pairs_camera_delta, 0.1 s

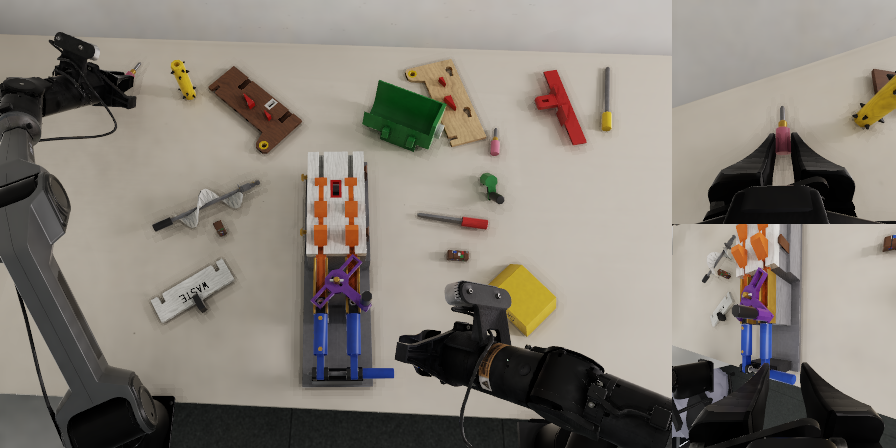R 106 159 685, -51 1 86, 84 21 50, 29. L -401 -271 982, 36 -39 85, 89 41 -18, 14. Camera 840, -1 -38 -93

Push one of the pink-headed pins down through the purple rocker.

R: rotation rx=+0.1 ry=+0.0 rz=-0.1 grip=+1 | L: position x=+18 y=+2 z=-46 rotation rx=-5.5 ry=+3.1 rz=-3.3 grip=-14
